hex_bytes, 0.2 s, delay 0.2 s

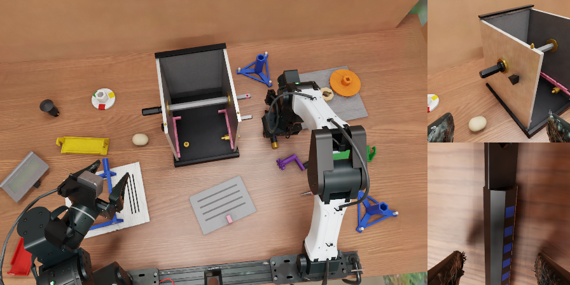R 182 928 362, -15 99 -5, 97 16 17, 49. L -234 675 174, 38 24 89, 92 4 -40, 69. Camera 947, -1 94 34, 100 1 0

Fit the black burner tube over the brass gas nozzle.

80180380B7FF80883BEB38008008008008008003D9
